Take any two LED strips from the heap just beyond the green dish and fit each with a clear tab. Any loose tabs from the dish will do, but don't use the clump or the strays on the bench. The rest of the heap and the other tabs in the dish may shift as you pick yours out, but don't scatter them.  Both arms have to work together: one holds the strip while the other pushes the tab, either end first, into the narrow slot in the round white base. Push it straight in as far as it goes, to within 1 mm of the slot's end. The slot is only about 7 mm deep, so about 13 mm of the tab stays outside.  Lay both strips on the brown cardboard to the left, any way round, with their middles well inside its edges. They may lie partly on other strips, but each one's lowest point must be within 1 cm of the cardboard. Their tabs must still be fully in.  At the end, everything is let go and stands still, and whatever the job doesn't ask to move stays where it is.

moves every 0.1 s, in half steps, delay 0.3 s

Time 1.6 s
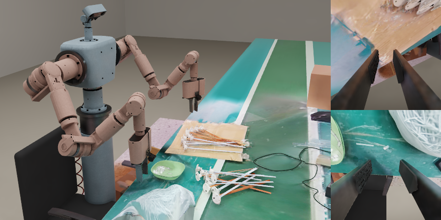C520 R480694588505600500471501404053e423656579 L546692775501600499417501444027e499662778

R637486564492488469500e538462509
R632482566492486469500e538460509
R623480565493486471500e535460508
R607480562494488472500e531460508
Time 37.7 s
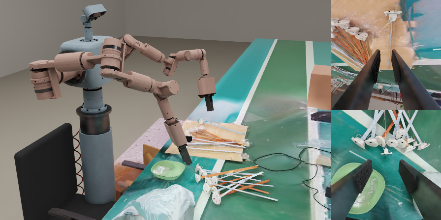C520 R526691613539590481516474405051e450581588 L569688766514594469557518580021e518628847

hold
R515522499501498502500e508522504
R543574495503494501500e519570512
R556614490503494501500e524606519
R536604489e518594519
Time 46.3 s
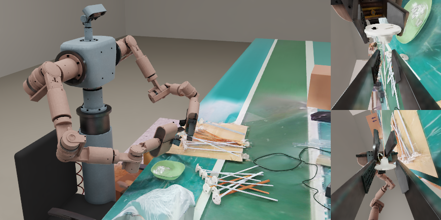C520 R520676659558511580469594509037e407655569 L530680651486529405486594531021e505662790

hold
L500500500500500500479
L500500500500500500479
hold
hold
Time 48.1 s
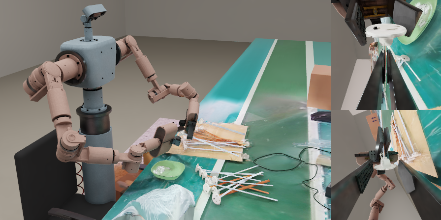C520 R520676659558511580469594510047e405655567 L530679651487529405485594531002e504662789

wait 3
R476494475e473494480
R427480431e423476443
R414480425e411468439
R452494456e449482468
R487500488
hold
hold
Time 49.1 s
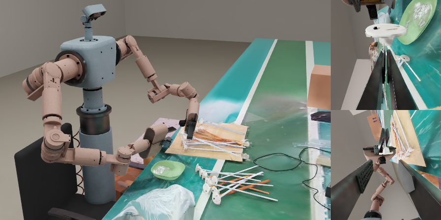C520 R508673648558512580469595509047e396652560 L530679651487529405485594531002e504662789

hold
R498500507497496497500e505500502
R492500529489486487500e518498504
R483500551475476473500e536492506
R474502572464464462500e553486510
R463510582455452453500e570478514
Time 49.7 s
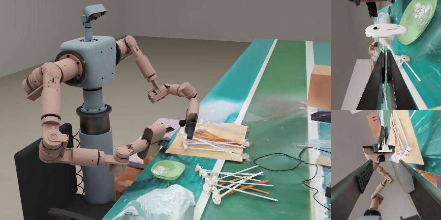C520 R507673651555512582472596505047e397651560 L530679651487529405485594531002e504662789

R456524583447444443500e581470517
R450540572441434439500e589460522
R449558547436428437500e595448526
R457572516431422436500e596436528
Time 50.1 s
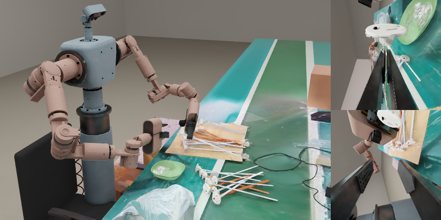C520 R499676667532526591512594469047e409646563 L530679651487529405485594531002e504662789

R472576476429420441500e596424532
R490572440426420446500e588418535
R510558407427422453500e579414539
R528538382428430461500e568414539
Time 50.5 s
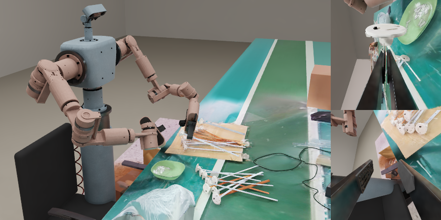C520 R489692670502563578572553456047e428634569 L530679651487529405485594531002e504662789

R541514371433440470500e555418537
R545492374440448478500e545424534
R545478391449460483500e533434532
R537474416460472489500e524452525
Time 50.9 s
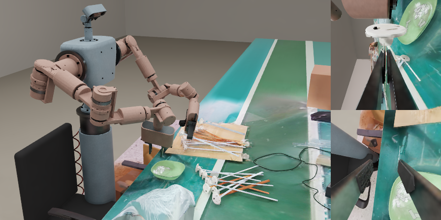C520 R492702647494594533599510487047e442618576 L530679651487529405485594531002e504662789

R524480450476484494500e515472518
R510490481491494499500e505488507
R501498497
hold
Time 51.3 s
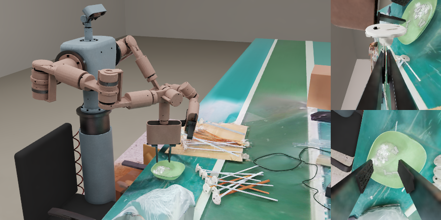C520 R500698629499600504600501508047e447608581 L530679651487529405485594531002e504662789

hold
hold
R501500497501466497466
R501500497501430497466
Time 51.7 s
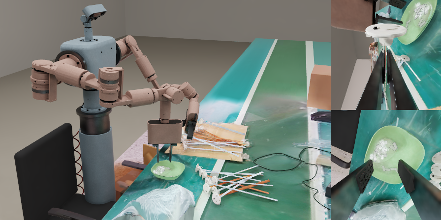C520 R500697628498600503600502509047e448607582 L530679651487529405485594531002e504662789

R500500500499458498487
R500498500500494500500
hold
hold
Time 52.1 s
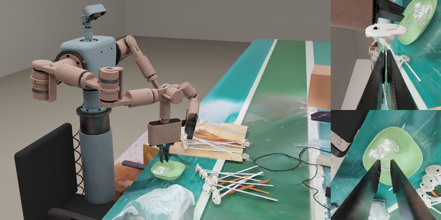C520 R500698628498600502592501538016e448607581 L530679651487529405485594531002e504662789

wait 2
R501524502500502500500e501514502
R503570503502508499500e501542508
R501582502500510500500e499548509
R496544501e500526506
R497512503
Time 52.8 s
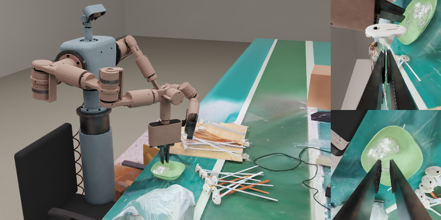C520 R501703628499600503593499536015e448609582 L530679651487529405485594531002e504662789

hold
hold
hold
R500506500e500504500
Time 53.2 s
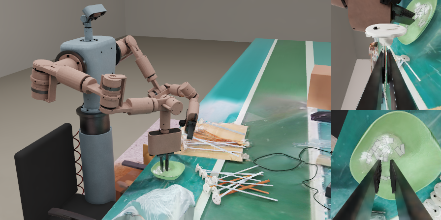C520 R500709628499600502594500534015e448614583 L530679651487529405485594531002e504662789

R502518499e499512503
R499522498e499514503
R498512501e498506501
R500504500
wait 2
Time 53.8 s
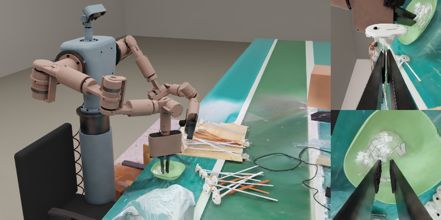C520 R501711628499600502594500534015e448615583 L530679651487529405485594531002e504662789

hold
R498502501500500500485
R498502501501500502485
R498502501501500502493
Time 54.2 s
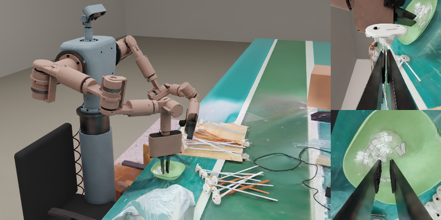C520 R501712628499600502594500534015e448615583 L530679651487529405485594531002e504662789

R500502500500500500493
R500502500500500500493
hold
hold
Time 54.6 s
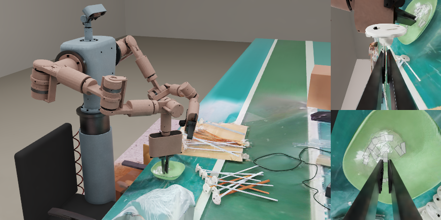C520 R501712628499600502594501534007e448615583 L530679651487529405485594531002e504662789

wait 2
R507454485e498474488
R518362457e494422472
R519340454e491408471
R512412476e494448483
R504478492
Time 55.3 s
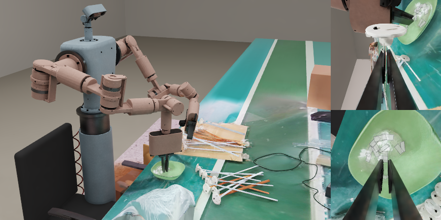C520 R502700624497600502594502534007e448611582 L530679651487529405485594531002e504662789

hold
hold
hold
hold
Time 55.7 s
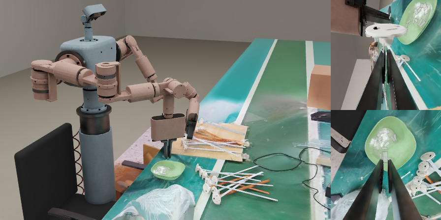C520 R503689621499600502594501533007e447602580 L530679651487529405485594531002e504662789

R501500502500528500493
R500500500500554500493
R500500500500558500493
R502500499499560503493
R500500500499532503493
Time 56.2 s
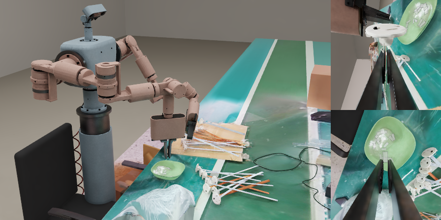C520 R503689621499600503599501513007e447602580 L530679651487529405485594531002e504662789

hold
hold
hold
R497504510504504500493e497506497
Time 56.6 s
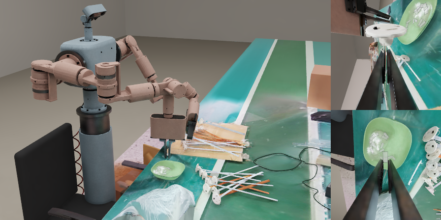C520 R503689621499600503599502487007e447603579 L530679651487529405485594531002e504662789

R486516542518514504493e495522493
R474528585534524511493e490544491
R465530616548536518493e486566490
R460520637559550527493e478582487
R463504646567560537493e467594485
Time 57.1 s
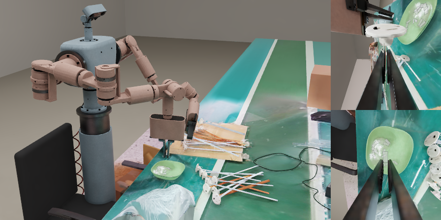C520 R502691627497599512598505480007e446606579 L530679651487529405485594531002e504662789

R474482640572566543493e458600486
R492460621575570551493e448602487
R510444590574574560493e441602490
R530442553571572565493e436596494
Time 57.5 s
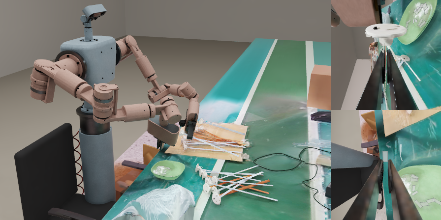C520 R495692657491582557579541454007e441622576 L530679651487529405485594531002e504662789

R543444518569566564493e433586497
R553456487562560562493e434574499
R551470464554552559493e438562500
R543486454546542549493e445550501
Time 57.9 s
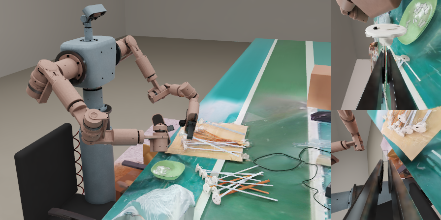C520 R500679674509533594515593466007e427644574 L530679651487529405485594531002e504662789

R531494456534530534493e460534500
R517500472519516521493e477520500
R507502489507506508493e492508501
hold
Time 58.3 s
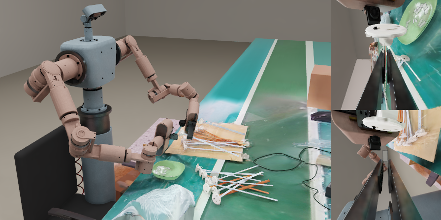C520 R510674666532508594474597501007e417654574 L530679651487529405485594531002e504662789

hold
hold
hold
R504500500e505498502
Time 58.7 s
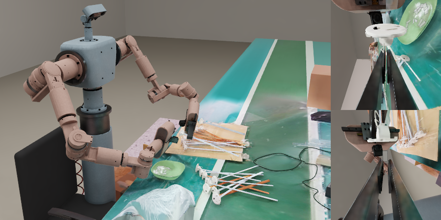C520 R511673664535506594471595505007e415656574 L530679651487529405485594531002e504662789

R510504505e511498507
R512506504e512498508
R506500504e507500506
hold
hold
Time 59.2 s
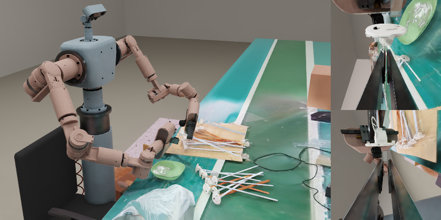C520 R512675665535506593470595505007e416656575 L530679651487529405485594531002e504662789

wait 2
R502500499e503498501
R506500498e507496502
R507500497e507496502
R506500498e504498500
hold
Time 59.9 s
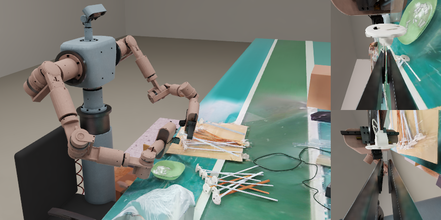C520 R513675665535506594470595505007e417656575 L530679651487529405485594531002e504662789

hold
hold
hold
R499500498e502498499
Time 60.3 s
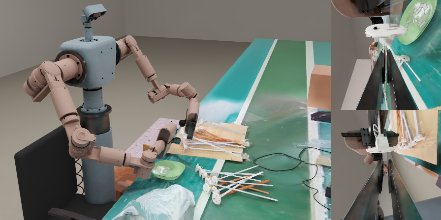C520 R513675664535506594470595505007e417656575 L530679651487529405485594531002e504662789

R501500497e502496499
R503500497e502496499
Re502498499
hold
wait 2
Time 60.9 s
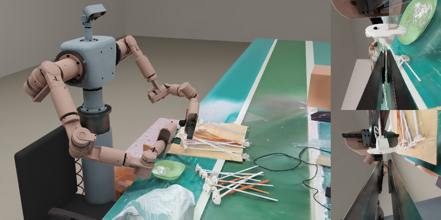C520 R514675664535506593470595505007e418655575 L530679651487529405485594531002e504662789

hold
R502500499e502498499
R506502498e507496502
R507502497e508496504
R504500499e505498502
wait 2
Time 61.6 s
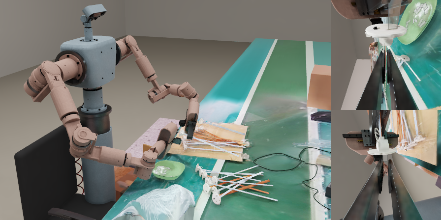C520 R514675664534506594470595505007e418655575 L531680651487529405485594531002e504662789

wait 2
R507502497e508498505
R520504490e519494512
R524504489e523494515
R515502494e512496508
R507500497
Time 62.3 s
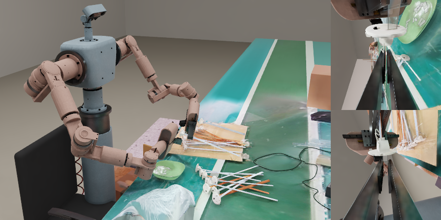C520 R515675664534506594471595505007e420654576 L531680651487529405486594531002e504662789

R505500496 L496500500
R505502496 L496500500
R503502497 L496500500
R503500497
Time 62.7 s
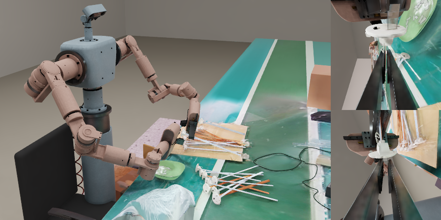C520 R517675664533505594470595505007e422654578 L532680652488529405486594530002e504662790

R503500497
R503502497
R503502497
R503500497
R503500497
R503502497
R503502497
R503500497
R503500497500500500518
R504502499500500500518
R502500499500502500508
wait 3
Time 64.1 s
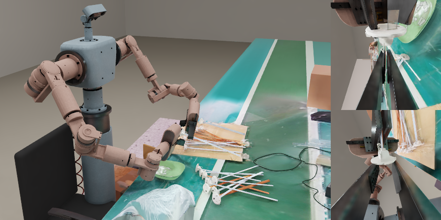C520 R518675663535506594471595505024e422654578 L531680652488529405485594531002e504662790

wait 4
R488498496e490500491
R466496489e466502472
R462496489e461502470
R478500493e478500482
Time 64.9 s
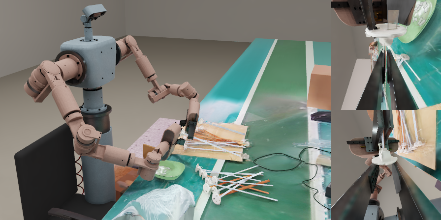C520 R517675662535506594471596505024e421654576 L531680652487529405485594531002e504662790

R495500498
hold
hold
hold
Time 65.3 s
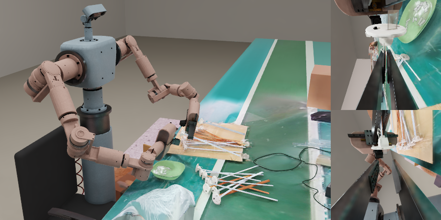C520 R512674661535506593470595505024e416654573 L531680652487529405485594531002e505662790

L506504515501502497499e502500510
L522520558507504489499e506504538
L544536616515506477499e510504577
L560550670525508469499e512500611
L566556715531510463499e508492634
L563552748537514456499e502482649
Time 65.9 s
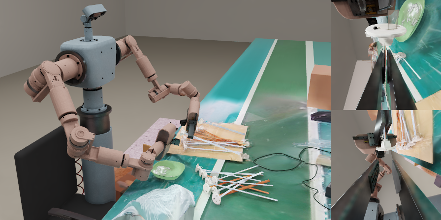C520 R512674661535506594470595505024e416654573 L534683663486535407495593536002e505662799

L558544767545516455499e498466653
L548528770550516458499e493454646
L536512756550516462499e487446631
L524498724545516466499e484446611
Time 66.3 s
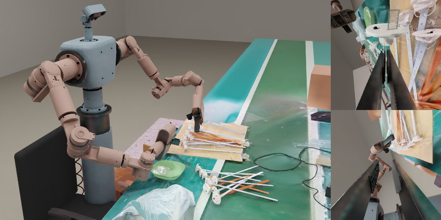C520 R512674661535506594471595505024e416654573 L546693712491561421527578557002e506659825

L515492672536510476499e485454580
L508494606525506486499e490470548
L505498541511502494499e498486518
L501498508
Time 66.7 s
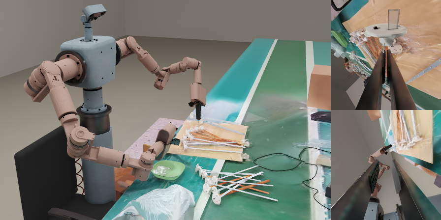C520 R512674661535506594470595505024e416654573 L551694758502583445550547572002e504650847

hold
hold
hold
L501532497501500502499e495512493
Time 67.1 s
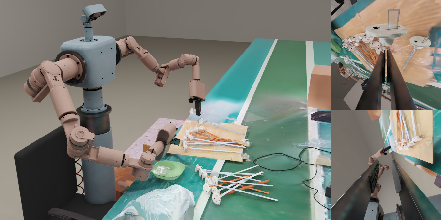C520 R512674661535506594470595505024e416654573 L552693763503586448553542574002e503648851

L500594496502500506499e484536485
L495610498503500507499e480540482
L493558498e489522489
L496516500
hold
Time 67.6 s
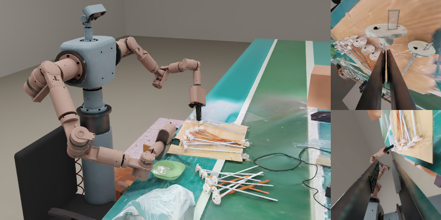C520 R512674661535506594470595505024e416654573 L552705763502586450552542574002e502651850

hold
hold
L502500499500500500520
L502498499500500500520
L500498500500500500508
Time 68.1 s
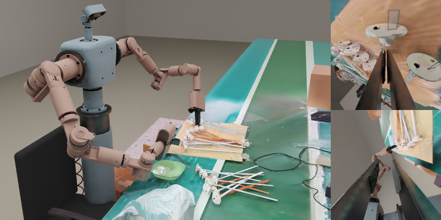C520 R512674661535506594470595505024e416654573 L551710762500587450551543575002e500653849

hold
hold
hold
hold
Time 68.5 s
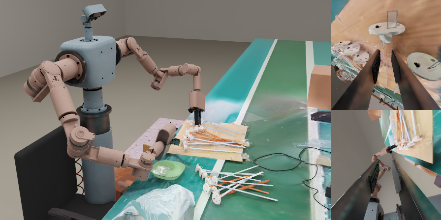C520 R512674661535506594470595505024e416654573 L551709762500587450551543575021e501653849

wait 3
L511474502e513486500
L533414509e538454499
L545366517e553430499
L541380517e543438501
L520440507e520468501
L504486500
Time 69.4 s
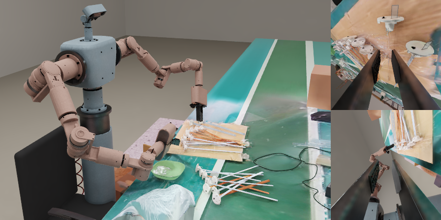C520 R512674661535506594470595505024e416654573 L556695764500587450551543574021e505647849

hold
hold
hold
hold
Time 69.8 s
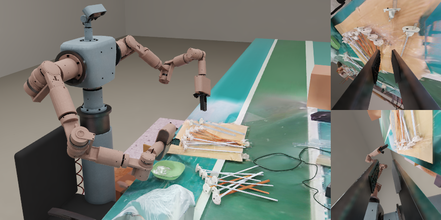C520 R512674661535506594470595505024e416654573 L559687765501586450551543575021e509641849

hold
hold
hold
hold
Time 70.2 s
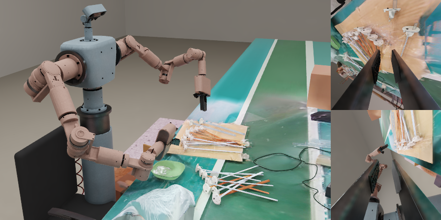C520 R512674661535506594470595505024e416654573 L559687765501586450551543575021e509641849

hold
hold
hold
hold
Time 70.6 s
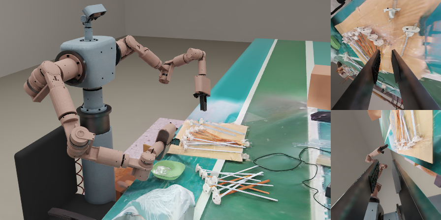C520 R512674661535506594470595505024e416654573 L559687765501586450551543575021e509641849

hold
